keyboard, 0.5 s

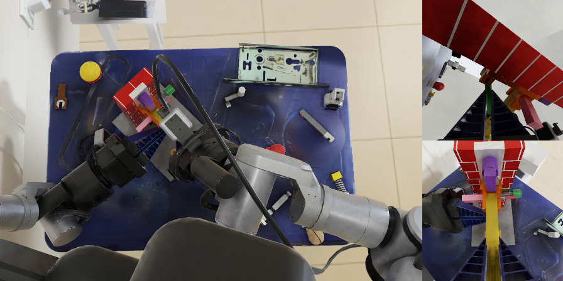R -55 991 188, -44 78 44, 71 0 71, 18. L -99 1049 218, 77 -8 63, -40 -83 39, 9. Camera 1166, 0 98 18, 100 0 0

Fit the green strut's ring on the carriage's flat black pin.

R> f9 s1 i4 j5 x18 L> w1 x9
